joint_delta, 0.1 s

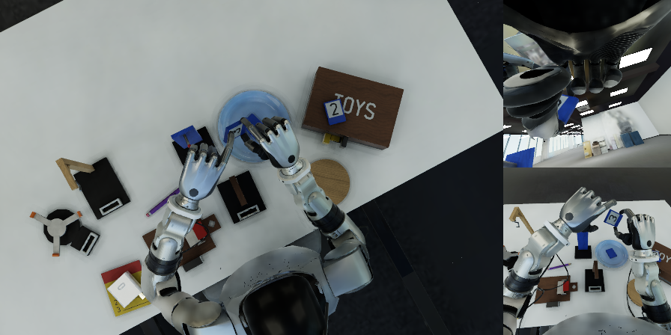R joints -2 -14 15 -28 -66 10 -13, 326 -73 243, 79 57 -24, -41 20 -89, 40, tips -8 -64 138, -8 -118 135, 5 -76 88, 19 -80 86, 30 -85 75. L joints -28 28 -18 -28 57 -9 -17, 310 -11 276, 58 -57 -59, 28 -54 80, 66, tips -9 58 138, -10 139 133, 7 79 84, 22 81 85, 36 82 77. Camera 183 -22 1339, 6 -3 -100, -40 -92 0

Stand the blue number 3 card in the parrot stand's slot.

R500500500500500500500460t500500500i500500500 L497493495507507501503498t500500500i500500500
